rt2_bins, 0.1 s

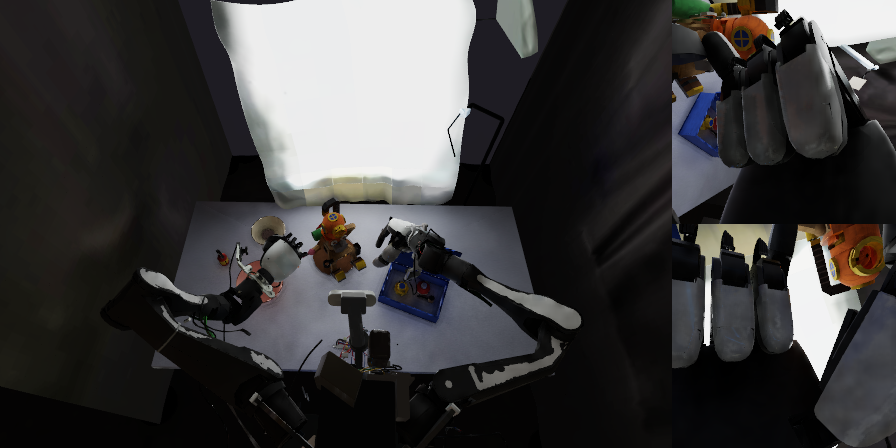R 408 -80 191, -8 84 -53, -94 11 32, 60, tips 31 117 77, 34 31 83, 22 77 10, 38 76 -3, 52 74 -17. L 390 202 226, 49 -11 -86, 52 -76 39, 45, tips 31 -104 76, 33 -33 78, 21 -71 12, 36 -70 -1, 51 -70 -13. Camera -127 9 1200, 53 3 -85, 4 -100 -2

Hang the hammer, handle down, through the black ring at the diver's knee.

0 128 128 128 128 128 128 78 128 128 128 128 128 128 128 128 128 128 128 128 128 128 128 129 120 129 135 123 117 255 128 128 128 128 128 128 128 128 128 128 128 128 128 128 128
